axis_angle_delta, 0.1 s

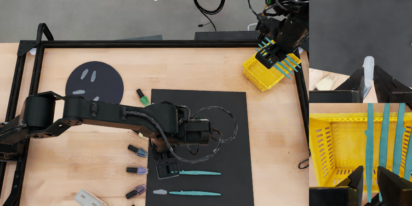R 266 -327 95, -3 -2 -100, 64 -77 0, 14. L -2 19 49, -1 2 -100, -98 -18 1, 8. Camera -192 23 887, 37 2 -93, 1 -100 -2

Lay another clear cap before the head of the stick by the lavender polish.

right position: 0.0 0.0 0.0; gripper: 1.3
left position: -5.0 -0.7 -0.3; rotation: 0.03 0.01 -1.00 10.6; gripper: 0.0
